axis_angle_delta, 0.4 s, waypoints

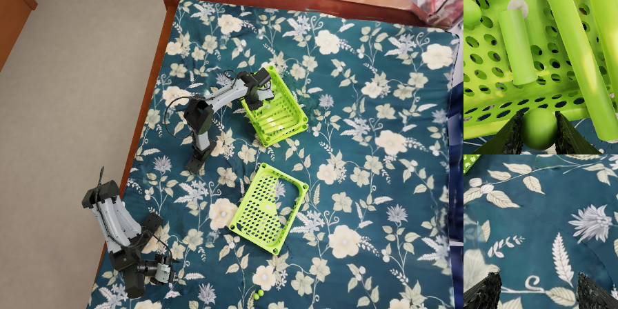R 229 -244 153, 70 32 -64, 42 -91 1, 55. L 113 551 160, 17 17 -97, 80 -60 4, 24. Camera 334 4 1265, -16 24 -96, 84 55 0

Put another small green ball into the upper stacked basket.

right position: 0.0 0.0 0.0; rotation: -0.55 0.55 0.63 0.1; gripper: 5.5
left position: -3.0 5.4 -2.2; rotation: 0.29 0.10 0.95 7.1; gripper: 2.0
